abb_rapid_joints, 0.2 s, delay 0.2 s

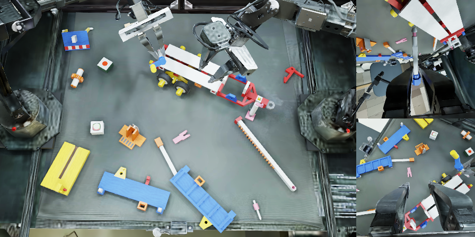R joints -20 -11 12 34 63 -57, 28 -63 278, -32 56 -76, 87 49 0, 34. L joints 41 15 3 -47 79 -56, 135 57 178, -58 -42 -69, 39 -90 22, 8. Camera -362 5 993, 35 0 -93, 1 -100 0
T_ROB_R: MoveAbsJ [-19.7,-10.9,12.4,33.6,62.7,-56.8], vmax, fine, tool0;
T_ROB_R: g_MoveTo 34.2;
T_ROB_L: MoveAbsJ [40.7,14.9,2.9,-47.0,79.2,-56.1], vmax, fine, tool0;
T_ROB_L: g_MoveTo 7.8;

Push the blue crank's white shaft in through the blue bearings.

T_ROB_R: MoveAbsJ [-19.7,-11.0,12.5,33.6,62.7,-56.8], vmax, fine, tool0;
T_ROB_R: g_MoveTo 34.9;
T_ROB_L: MoveAbsJ [38.0,14.5,6.7,-57.5,80.8,-70.3], vmax, fine, tool0;
T_ROB_L: g_MoveTo 0.0;
